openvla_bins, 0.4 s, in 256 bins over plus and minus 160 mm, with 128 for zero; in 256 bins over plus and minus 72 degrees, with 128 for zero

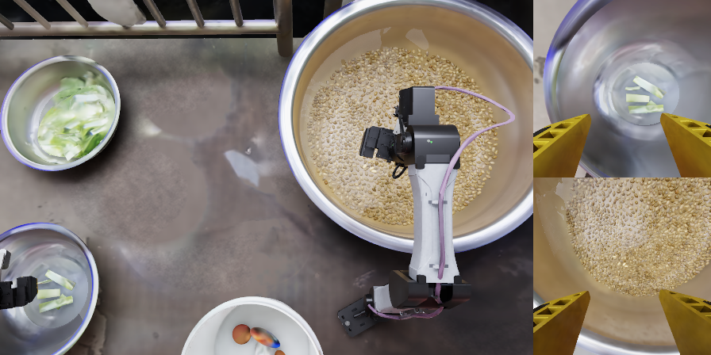R 275 -58 855, 7 -2 100, 97 23 -6, 89. L -626 268 947, -11 7 99, 99 -7 11, 89. Camera 1083, -7 -22 -97

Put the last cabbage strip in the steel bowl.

128 128 128 128 128 128 244 128 128 129 128 128 128 244
